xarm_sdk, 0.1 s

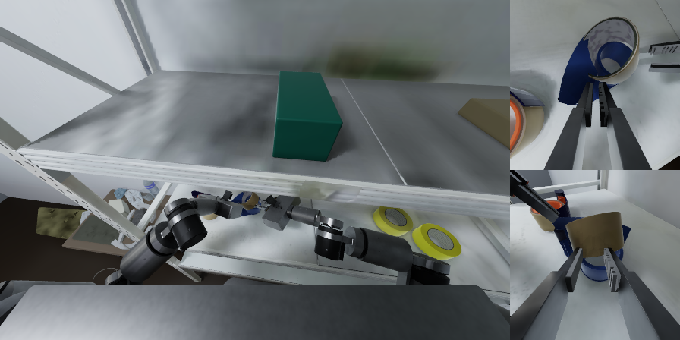R 442 -20 86, 51 70 -50, 81 -59 0, 22. L 435 81 91, 50 -39 -77, -43 -89 18, 6. Base. Camera 81 0 684, 68 0 -73, 0 -100 0
right.set_servo_cartesian([442.3, -20.1, 86.5, -179.6, -60.0, 53.5])
right.set_gripper_position(244)
left.set_servo_cartesian([435.3, 81.3, 91.0, 167.2, -37.5, -17.8])
left.set_gripper_position(70)
base.move(0.0, 0.0, 0.0)

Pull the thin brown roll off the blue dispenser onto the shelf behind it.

right.set_servo_cartesian([439.9, -24.2, 81.3, -180.0, -60.2, 53.6])
right.set_gripper_position(383)
left.set_servo_cartesian([441.9, 77.5, 100.9, 161.4, -36.0, -9.4])
left.set_gripper_position(124)
base.move(-0.1, 0.0, 0.0)
